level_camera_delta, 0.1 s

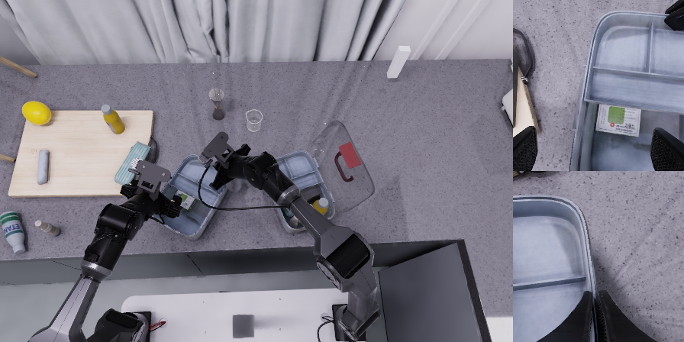R -71 921 394, -50 79 35, 58 1 81, 3. L -200 867 299, 14 82 55, 93 8 -35, 77. Camera 1013, 3 92 38, 100 -4 0

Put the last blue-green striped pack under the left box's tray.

R500503499498498497497 L465497521514512499503
